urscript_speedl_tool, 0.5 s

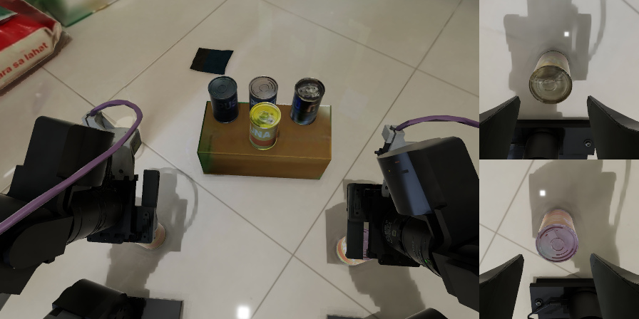R 189 455 86, 4 91 42, 100 -1 -7, 70. L -193 454 117, 3 91 42, 100 0 -8, 70. Camera 577, -3 90 44, 100 4 0

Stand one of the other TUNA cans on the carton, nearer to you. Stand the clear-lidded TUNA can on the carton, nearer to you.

speedl(in_tool([-0.029, -0.002, 0.041, 0.01, 0.02, 0.03]), a=5) # right
rq_move(33) # right
speedl(in_tool([-0.028, -0.009, 0.044, 0.00, 0.00, 0.00]), a=5) # left
rq_move(33) # left
